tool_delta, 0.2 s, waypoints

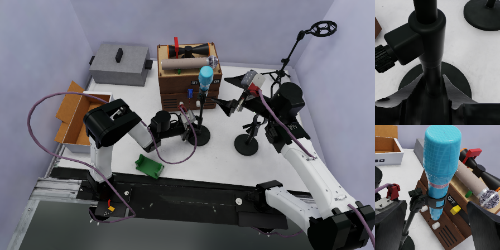R 121 495 449, -85 -7 53, 51 -36 78, 73. L 66 780 474, 93 15 33, 34 0 -94, 17. Camera 849, 2 85 53, 100 -2 0

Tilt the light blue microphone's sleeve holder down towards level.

R515504500498504495501 L504498501501501500483
